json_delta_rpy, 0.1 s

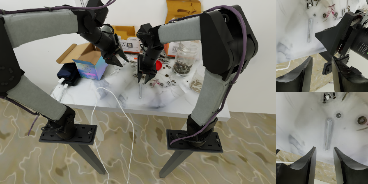R 259 -33 65, 14 26 -96, 9 -96 -25, 29. L 264 53 168, 33 -53 -78, 17 -78 61, 32. Camera -217 -28 571, 62 2 -78, 5 -100 2

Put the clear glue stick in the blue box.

{"right": {"position": {"x": 2.0, "y": 4.2, "z": -6.7}, "rotation": {"roll": -0.1, "pitch": -0.6, "yaw": -0.2}, "grip": 0.35}}
